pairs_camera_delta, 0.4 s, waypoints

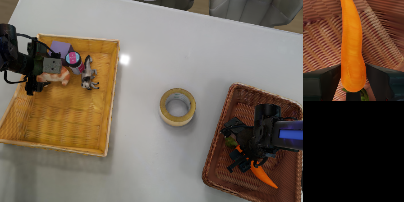R 272 161 857, 1 36 93, -83 52 -20, 37. L -328 -95 950, 32 8 95, 7 -100 6, 70. Camera 895, 0 -35 -94

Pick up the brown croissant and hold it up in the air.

R: position x=+1 y=+0 z=+3 rotation rx=+0.2 ry=-0.5 rz=-0.4 grip=+15 | L: position x=+0 y=-1 z=+3 rotation rx=+0.3 ry=-0.6 rz=-0.3 grip=-38
